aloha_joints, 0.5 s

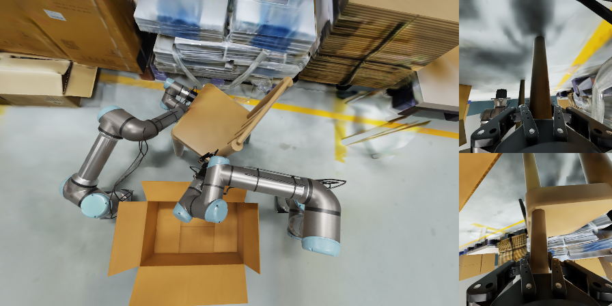R joints 168 -73 75 -52 -152 143, 210 -61 517, 80 -48 -36, 56 81 17, 43. L joints 57 -22 59 -163 -155 56, 652 -19 163, -29 -89 -35, 94 -33 8, 47. Camera 3 -4 1330, 25 -12 -96, -3 -99 11
[0.992, -0.378, 1.036, -2.850, -2.705, 0.985, 0.54, 2.929, -1.276, 1.309, -0.911, -2.659, 2.500, 0.49]

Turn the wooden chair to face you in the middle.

[0.998, -0.425, 1.096, -2.920, -2.690, 0.923, 0.08, 2.929, -1.326, 1.337, -0.940, -2.679, 2.439, 0.03]
